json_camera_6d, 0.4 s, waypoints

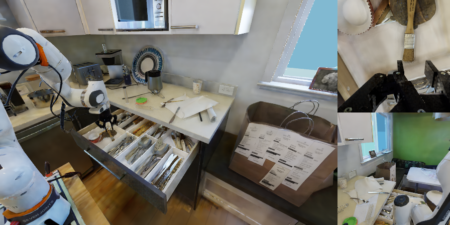R -411 114 944, 1 86 51, 82 -30 49, 37. Camera 535, -2 -85 -53
{"arm": {"position": [-0.411, 0.114, 0.944], "rotation": [-0.575, -0.407, 0.710, 0.818, -0.299, 0.491], "gripper": 0.037}}

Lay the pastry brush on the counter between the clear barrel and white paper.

{"arm": {"position": [-0.416, 0.111, 0.958], "rotation": [-0.583, -0.414, 0.699, 0.812, -0.322, 0.487], "gripper": 0.037}}
